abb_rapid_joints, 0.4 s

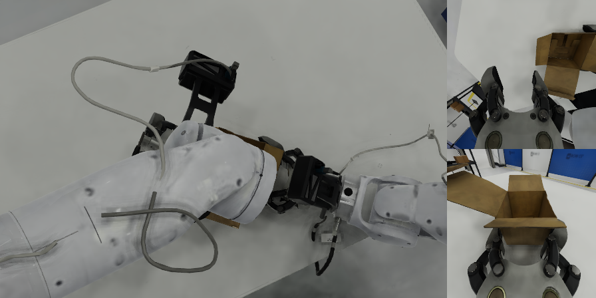R joints -69 -43 18 -86 -52 3 -35, 370 -84 46, 68 72 -9, 73 -69 0, 92. L joints -13 -79 22 -99 6 44 -65, 431 19 181, 42 5 -91, -65 -68 -34, 60. Camera 222 36 908, 22 -11 -97, -44 -90 0
T_ROB_R: MoveAbsJ [-69.3,-43.0,17.8,-86.1,-52.4,3.4,-35.0], vmax, fine, tool0;
T_ROB_R: g_MoveTo 91.6;
T_ROB_L: MoveAbsJ [-13.2,-78.5,21.9,-99.1,6.0,44.0,-65.3], vmax, fine, tool0;
T_ROB_L: g_MoveTo 60.2;

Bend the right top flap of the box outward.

T_ROB_R: MoveAbsJ [-72.3,-36.2,19.8,-89.7,-48.8,4.7,-38.2], vmax, fine, tool0;
T_ROB_R: g_MoveTo 80.6;
T_ROB_L: MoveAbsJ [-17.3,-65.4,22.7,-110.5,7.9,42.0,-66.2], vmax, fine, tool0;
T_ROB_L: g_MoveTo 60.7;
